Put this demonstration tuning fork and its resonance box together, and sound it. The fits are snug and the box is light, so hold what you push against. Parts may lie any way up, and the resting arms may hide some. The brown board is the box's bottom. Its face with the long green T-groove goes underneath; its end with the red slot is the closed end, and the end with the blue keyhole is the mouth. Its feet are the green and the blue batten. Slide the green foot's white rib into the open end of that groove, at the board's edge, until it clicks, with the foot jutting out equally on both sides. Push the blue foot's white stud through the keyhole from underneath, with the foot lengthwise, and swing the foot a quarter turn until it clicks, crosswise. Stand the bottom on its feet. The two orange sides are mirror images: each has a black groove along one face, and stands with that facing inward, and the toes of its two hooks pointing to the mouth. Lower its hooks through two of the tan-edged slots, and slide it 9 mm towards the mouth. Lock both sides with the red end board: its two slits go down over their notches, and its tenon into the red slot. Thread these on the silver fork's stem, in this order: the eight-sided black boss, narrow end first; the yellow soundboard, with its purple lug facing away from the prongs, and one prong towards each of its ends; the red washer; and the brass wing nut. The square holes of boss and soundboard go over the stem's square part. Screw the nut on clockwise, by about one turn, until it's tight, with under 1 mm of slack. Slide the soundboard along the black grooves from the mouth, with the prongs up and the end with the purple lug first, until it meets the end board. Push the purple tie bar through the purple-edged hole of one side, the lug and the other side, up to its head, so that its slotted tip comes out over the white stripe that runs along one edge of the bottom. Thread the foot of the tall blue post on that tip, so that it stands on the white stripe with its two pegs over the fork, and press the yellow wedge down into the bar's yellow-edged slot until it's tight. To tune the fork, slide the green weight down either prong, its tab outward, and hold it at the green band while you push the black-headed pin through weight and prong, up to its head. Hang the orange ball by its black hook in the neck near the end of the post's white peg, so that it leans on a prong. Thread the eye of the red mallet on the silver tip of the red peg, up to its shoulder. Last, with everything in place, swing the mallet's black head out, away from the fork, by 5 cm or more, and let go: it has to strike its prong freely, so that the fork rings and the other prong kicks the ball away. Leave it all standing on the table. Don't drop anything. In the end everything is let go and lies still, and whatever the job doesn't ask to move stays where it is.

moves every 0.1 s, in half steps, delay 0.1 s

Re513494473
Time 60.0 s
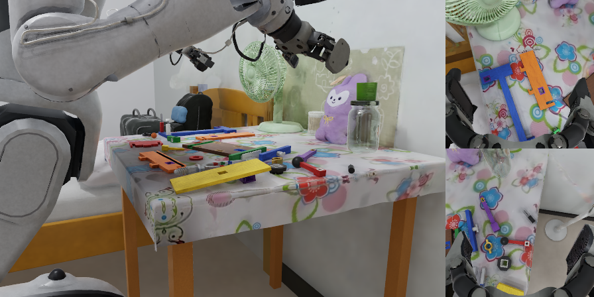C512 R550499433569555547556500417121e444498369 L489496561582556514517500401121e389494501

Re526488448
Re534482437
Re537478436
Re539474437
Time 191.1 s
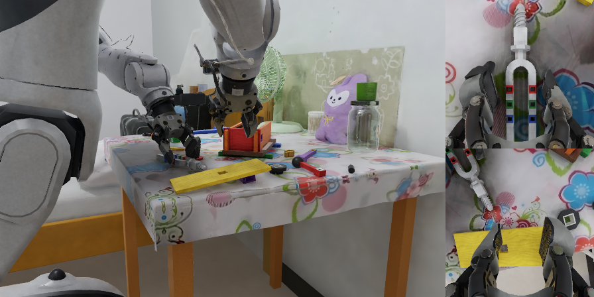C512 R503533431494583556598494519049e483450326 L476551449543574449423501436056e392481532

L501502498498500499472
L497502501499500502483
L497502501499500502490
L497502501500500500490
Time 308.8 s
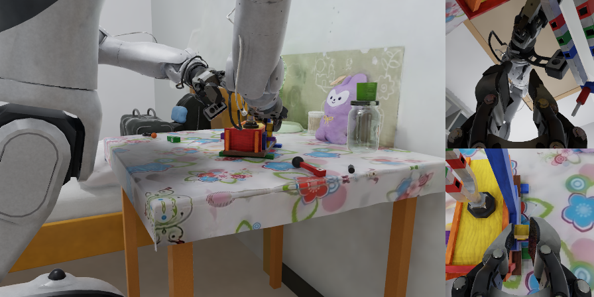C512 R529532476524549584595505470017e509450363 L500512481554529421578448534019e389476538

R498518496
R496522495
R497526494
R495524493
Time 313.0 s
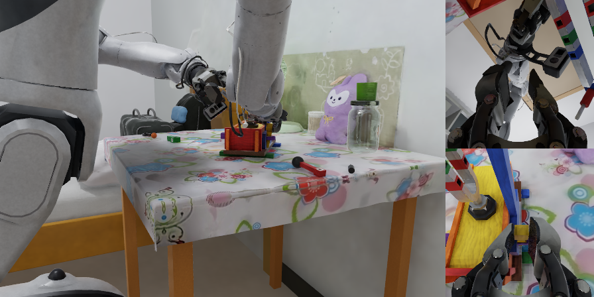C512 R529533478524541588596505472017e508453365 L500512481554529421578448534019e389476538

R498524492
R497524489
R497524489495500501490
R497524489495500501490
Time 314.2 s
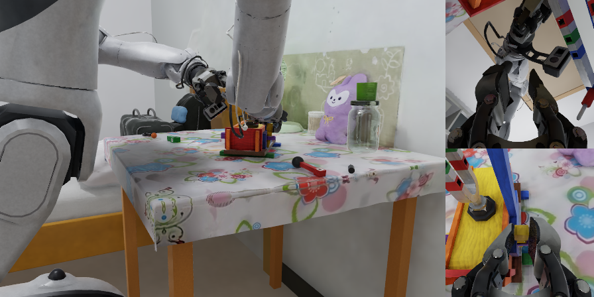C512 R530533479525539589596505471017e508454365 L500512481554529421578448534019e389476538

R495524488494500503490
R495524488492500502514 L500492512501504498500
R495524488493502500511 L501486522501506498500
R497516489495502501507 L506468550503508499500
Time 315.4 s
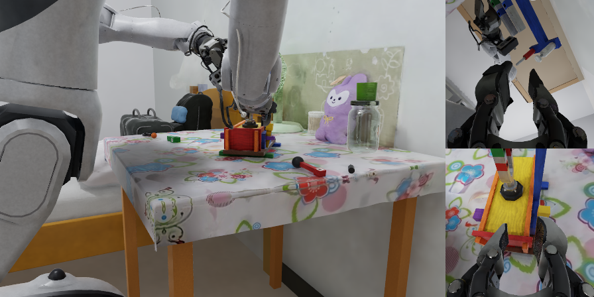C512 R519527470512542590599506484032e508447355 L502488514551530419580448531019e392458553

R398470573498452492500 L499492513e495476513
R386484589497452489500 Le499476513
R387494592498454487500
R387506592493454484500
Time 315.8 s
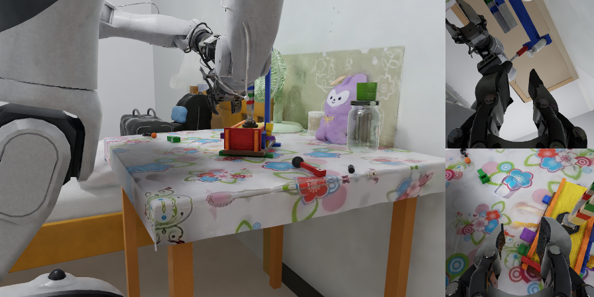C512 R497521482484544588598502517041e511444365 L502485517554529421578448534019e391454555

R390514591489454482500
R400534597488460481500
R414554601483468481500 Le504480509
R431566596485478487500 Le503478511
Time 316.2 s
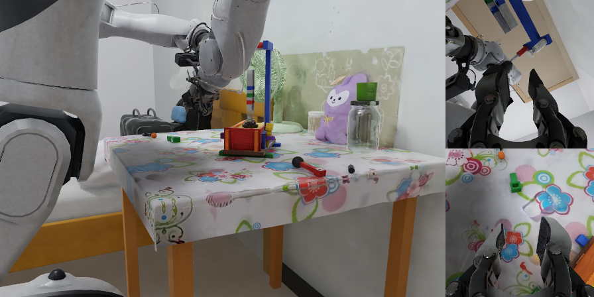C512 R474528502462555574587494549041e511446392 L502485517554528421578448534019e391454555

R445568595489484491500
R464558574491490495500
R474542557495496497500
R489524531
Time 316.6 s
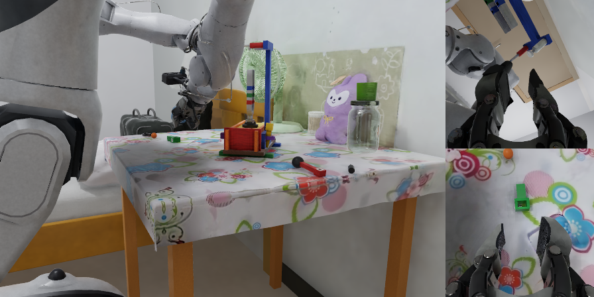C512 R464540518458563565581493558041e502453413 L502485517553529421578448534019e391451557

R495512513 Le503486506
R502504504 Le503486506
hold
hold
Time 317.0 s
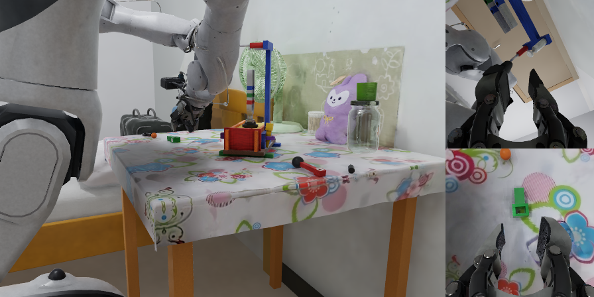C512 R463543521458564565581493559041e499455417 L502485517554529421578448534019e391450557

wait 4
R493510512
R485520522
R474532529
R469538533
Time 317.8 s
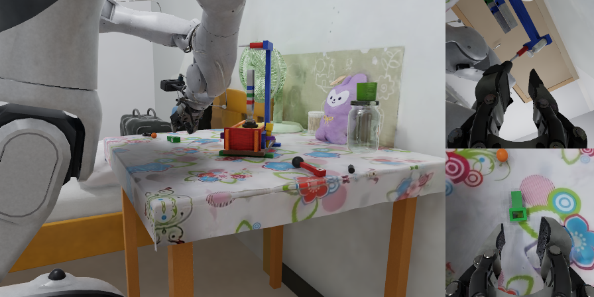C512 R462545524459564565581493558041e496457420 L502485517554529421578448534019e391450557

R477528524
R483514513
R495506504499500497472
R497502501499500497472
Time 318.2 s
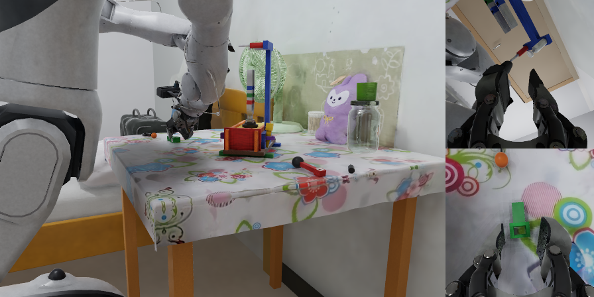C512 R458550528459564565581493558041e490461424 L502485517554529421578448534019e391450557

R500502500500500500483
R500502500500500500489e499508495
R500502500500500500489
R501500498499500502489
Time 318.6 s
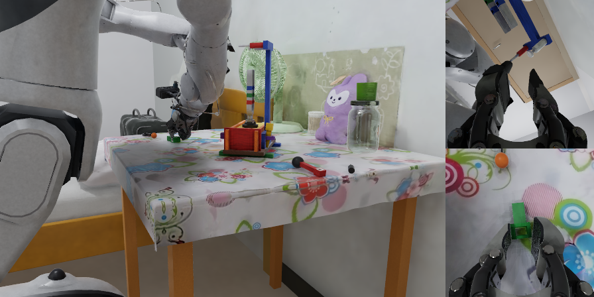C512 R458550528459564565581493559026e490462424 L502485517554529421578448534019e391450557

R504502498
R505502499
R504502500
R504502500
hold
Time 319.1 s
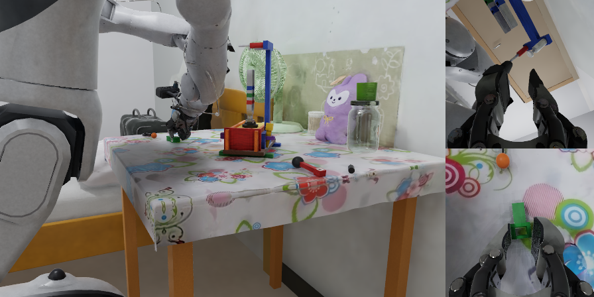C512 R458550528458564565581493559026e489462424 L502485517554529421578448534019e391450557

hold
hold
R501488498 L500500500500500500513
R501474498 L500500500500500500513
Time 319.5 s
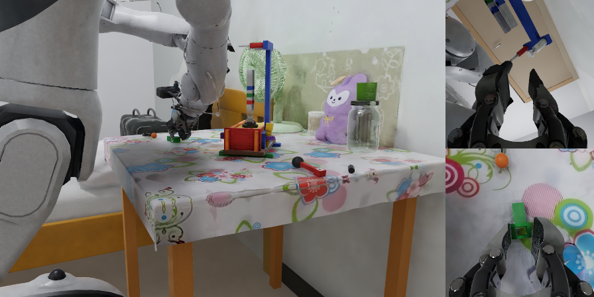C512 R458550528458564564581493559026e490461423 L502485517554529421578448534021e391450557

R507446495500502500490 L500500500500500500508
R515430490502506501490
R528420475502510504490
R541420461501514505490
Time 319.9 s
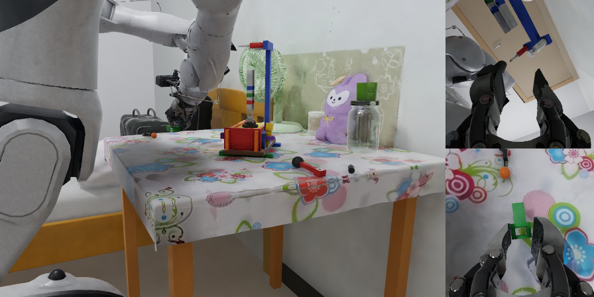C512 R458539526460564566582494556026e497456419 L502485517554529421578448534032e391449557

R557406445500520507490 Le503486506
R566394434502524508490 Le503484506
R574392425504526509490 L496506495506500494500
R577398420503528511490 L494510487509498489500
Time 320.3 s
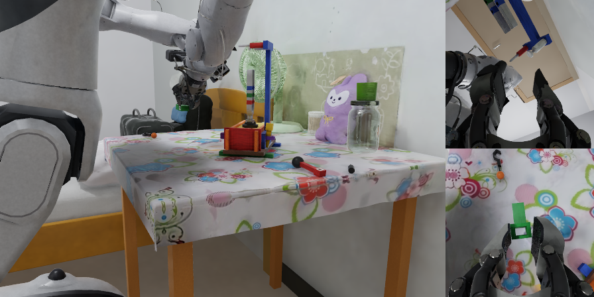C512 R467524517465562571589498546026e508447405 L502485517554529421578448534032e392448558

R584416410503532511490 L481526468522494478500
R590428404503536511490 L471538453532492468500
R593458399502538513490 L457550434540492459500
R595478400504536514490 L453558425547490451500
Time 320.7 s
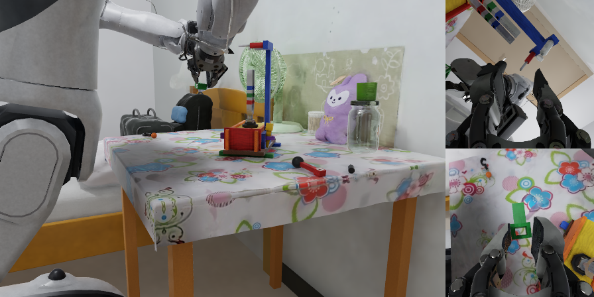C512 R485506497478557579597506522026e514438377 L500490512566530431562425526032e384446558

R581498413502530513490 L447564416547490451500
R566508430501526510490 L447562416547488451500
R538506458500516507490 L456550428535492463500
R519506474500510504490 L465538441522496474500
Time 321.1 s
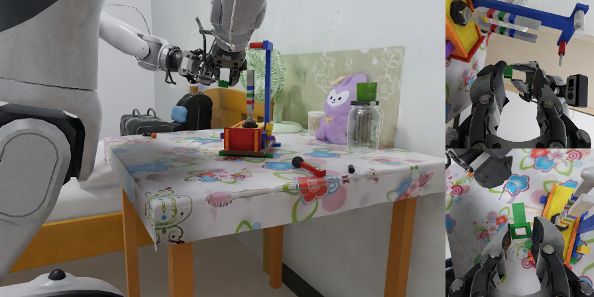C512 R498505483489555583599513505026e511437359 L493500501582525448530404500032e375447556

R506500490 L496524459514496483500
R500500496 L515522462507498492500e508548479
L520508477e507536483
L515504490
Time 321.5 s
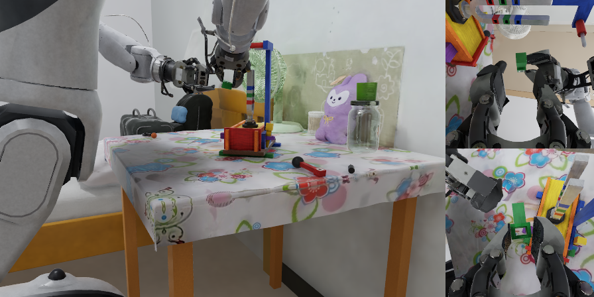C512 R501506480492555583599514500026e510437356 L492506490586520453516402489032e376455553

L507502495
L504500498
hold
hold
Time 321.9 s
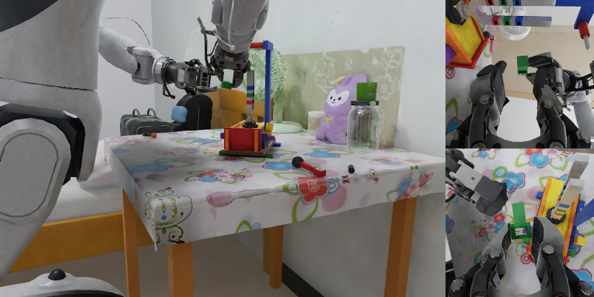C512 R501505480492555583599515500026e510437356 L493506490586519453516402489032e377458551

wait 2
L513500489502494504500
L526502483503484506500
L534496473501486505500
L533500471500492504500
L524498482
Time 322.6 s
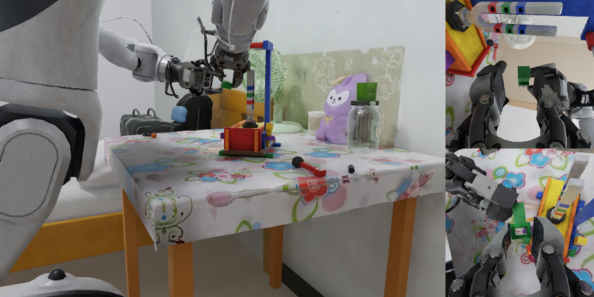C512 R501505480492555583599515500026e510437355 L499508487589525462522403488032e379461550

L512502491
L505504499500498500475
L502502497500500500475
L499502497500500500486
